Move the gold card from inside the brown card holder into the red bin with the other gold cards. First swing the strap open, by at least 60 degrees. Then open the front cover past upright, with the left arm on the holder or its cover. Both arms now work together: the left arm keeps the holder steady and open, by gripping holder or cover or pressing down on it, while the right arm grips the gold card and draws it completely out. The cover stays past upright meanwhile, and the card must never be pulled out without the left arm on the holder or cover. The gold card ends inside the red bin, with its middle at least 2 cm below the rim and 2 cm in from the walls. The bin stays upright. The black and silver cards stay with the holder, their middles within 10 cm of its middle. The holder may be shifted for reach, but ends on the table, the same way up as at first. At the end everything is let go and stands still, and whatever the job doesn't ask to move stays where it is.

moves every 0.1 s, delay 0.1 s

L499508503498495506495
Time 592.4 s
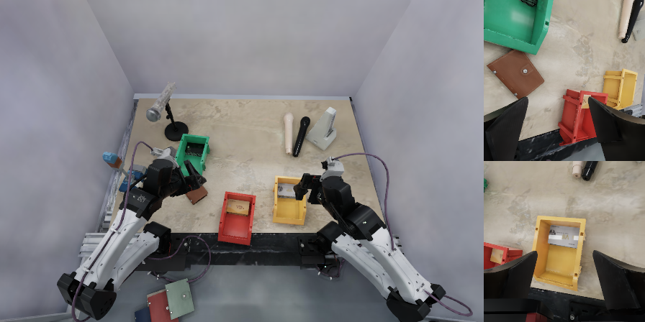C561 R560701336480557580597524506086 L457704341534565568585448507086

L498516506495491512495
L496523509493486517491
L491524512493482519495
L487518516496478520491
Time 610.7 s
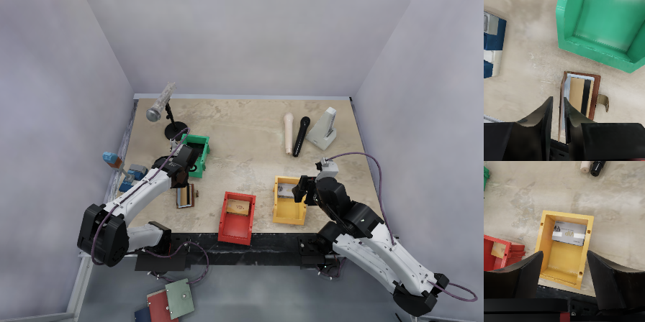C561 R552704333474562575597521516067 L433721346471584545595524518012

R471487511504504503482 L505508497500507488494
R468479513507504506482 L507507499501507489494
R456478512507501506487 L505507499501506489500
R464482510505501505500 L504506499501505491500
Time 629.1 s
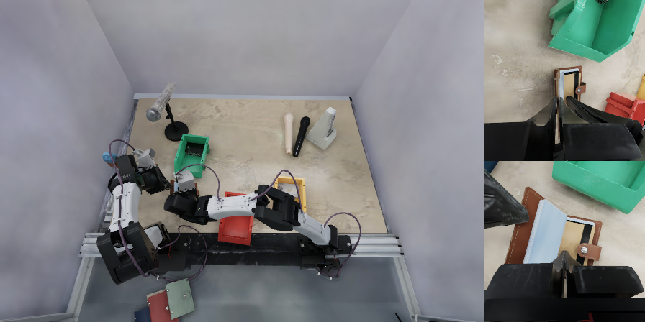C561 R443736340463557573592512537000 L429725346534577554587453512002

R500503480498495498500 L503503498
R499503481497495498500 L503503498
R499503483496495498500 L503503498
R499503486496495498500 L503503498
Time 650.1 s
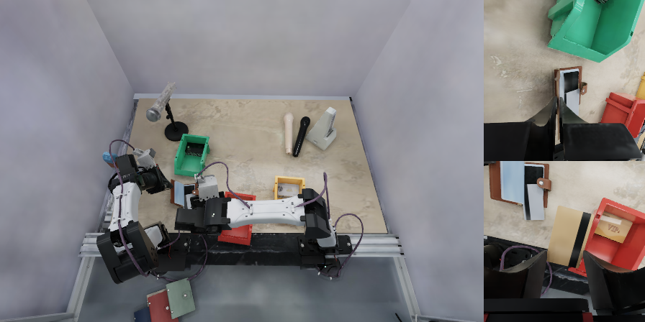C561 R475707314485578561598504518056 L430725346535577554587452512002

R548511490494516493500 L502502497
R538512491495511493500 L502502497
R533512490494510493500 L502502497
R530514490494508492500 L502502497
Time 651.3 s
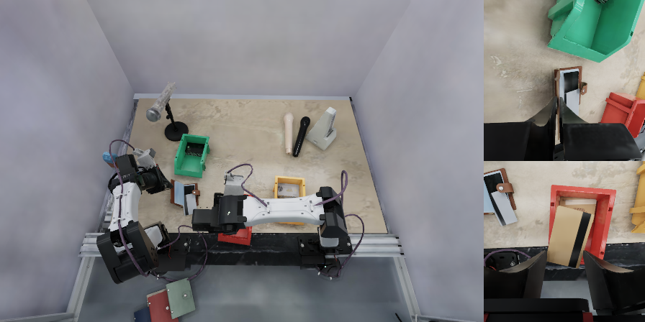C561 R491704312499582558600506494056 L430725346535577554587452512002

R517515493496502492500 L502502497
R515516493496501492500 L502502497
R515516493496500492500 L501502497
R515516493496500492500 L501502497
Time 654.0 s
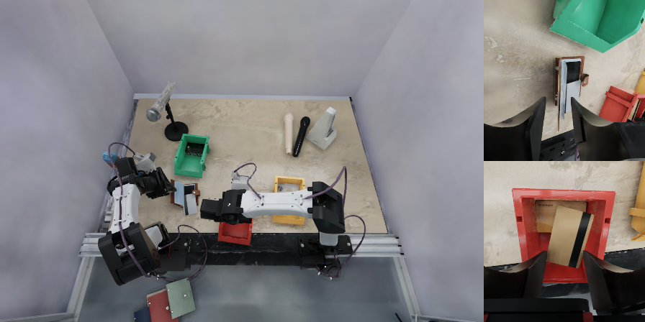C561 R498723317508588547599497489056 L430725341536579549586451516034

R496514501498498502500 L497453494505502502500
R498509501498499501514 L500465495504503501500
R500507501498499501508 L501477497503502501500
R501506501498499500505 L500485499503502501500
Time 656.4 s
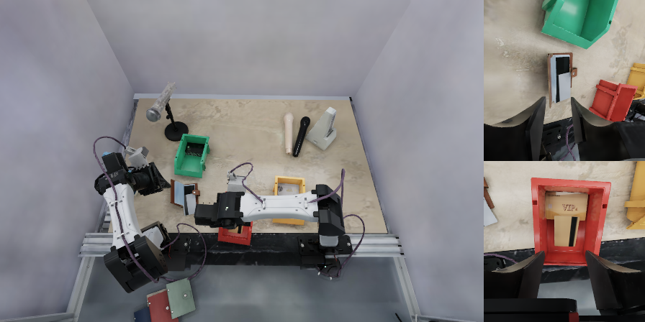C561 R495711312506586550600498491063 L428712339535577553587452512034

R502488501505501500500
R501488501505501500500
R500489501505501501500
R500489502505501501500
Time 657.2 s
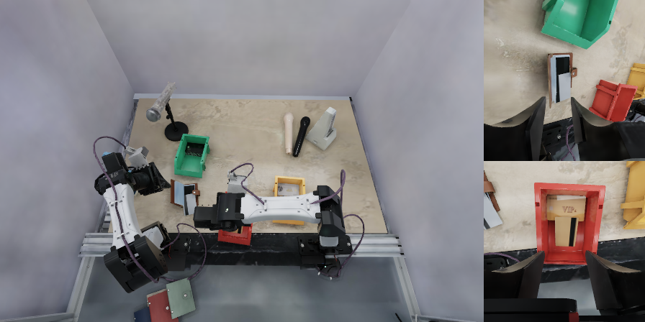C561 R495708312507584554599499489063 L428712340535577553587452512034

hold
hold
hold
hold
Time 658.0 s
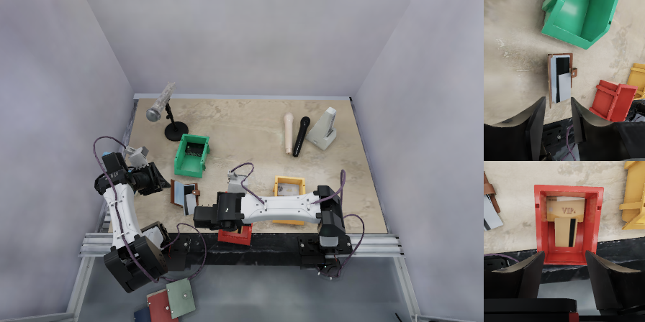C561 R495708313507584554599499489063 L428712340535577553587452512034

hold
hold
hold
hold
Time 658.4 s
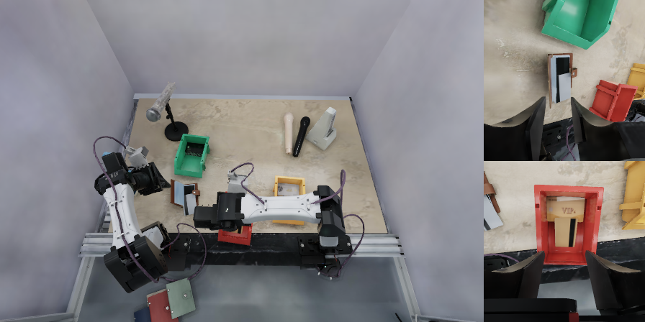C561 R495708313507584554599499489063 L428712340535577553587452512034

hold
hold
hold
hold
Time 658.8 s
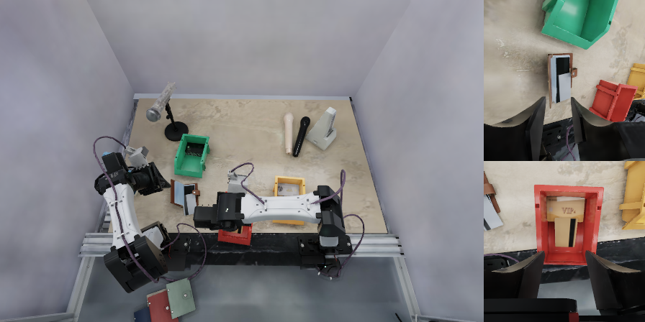C561 R495708313507584554599499489063 L428712340535577553587452512034

done
